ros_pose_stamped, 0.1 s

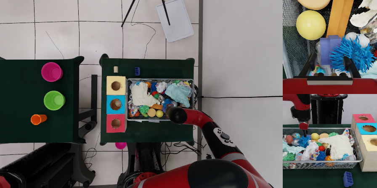R 510 -163 78, 0 0 -100, 100 -3 0, 45. Camera 628 50 1036, 1 -2 -100, -2 -100 2
pose: {position: {x: 0.5098, y: -0.1626, z: 0.0776}, orientation: {x: -0.716, y: -0.698, z: -0.002, w: 0.001}}
gripper: {position: 0.0455}

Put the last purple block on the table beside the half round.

pose: {position: {x: 0.5108, y: -0.1605, z: 0.0674}, orientation: {x: -0.714, y: -0.700, z: -0.004, w: 0.001}}
gripper: {position: 0.0462}
